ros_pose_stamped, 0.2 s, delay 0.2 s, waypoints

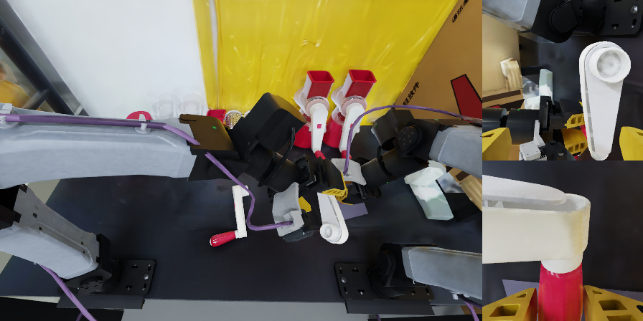R 192 -236 77, 9 44 -89, 99 2 11, 26. L 105 -138 196, -17 -82 -55, -3 56 -83, 66. Camera -82 9 553, 61 1 -79, 1 -100 0
right_pose: {position: {x: 0.1919, y: -0.2360, z: 0.0773}, orientation: {x: -0.671, y: -0.704, z: -0.196, w: 0.125}}
right_gripper: {position: 0.0263}
left_pose: {position: {x: 0.1047, y: -0.1383, z: 0.1960}, orientation: {x: -0.029, y: -0.879, z: 0.469, w: 0.081}}
left_gripper: {position: 0.0660}

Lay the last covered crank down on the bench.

right_pose: {position: {x: 0.2067, y: -0.1828, z: 0.0449}, orientation: {x: -0.683, y: -0.701, z: -0.187, w: 0.081}}
right_gripper: {position: 0.0000}
left_pose: {position: {x: 0.1038, y: -0.0818, z: 0.2113}, orientation: {x: 0.013, y: -0.887, z: 0.456, w: 0.068}}
left_gripper: {position: 0.0662}
